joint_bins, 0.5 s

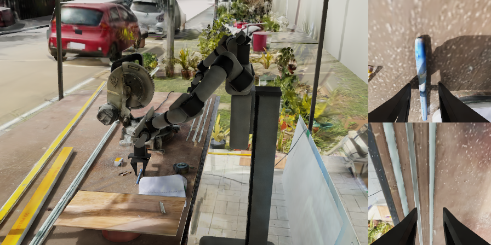R joints -70 78 -98 -64 -4 -19 -42, 271 -585 129, 0 -14 -99, 100 -1 1, 29. L joints -46 41 -70 -88 -17 47 -60, 442 238 14, -2 17 -98, -100 -10 0, 32. Camera 12 1789 853, 13 -93 -34, -99 -14 0

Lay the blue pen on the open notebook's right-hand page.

128 128 128 128 128 128 128 85 128 127 128 128 128 129 128 0
